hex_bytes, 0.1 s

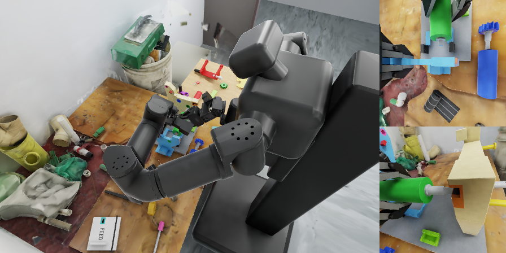R -47 911 657, -77 64 1, 62 75 -22, 44. L -144 881 582, -24 97 8, -37 -1 -93, 12. Camera 1028, 0 82 58, 100 0 0

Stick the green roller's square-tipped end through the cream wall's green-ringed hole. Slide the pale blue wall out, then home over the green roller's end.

80E7EA816819812814FFF800800800800800800FFF
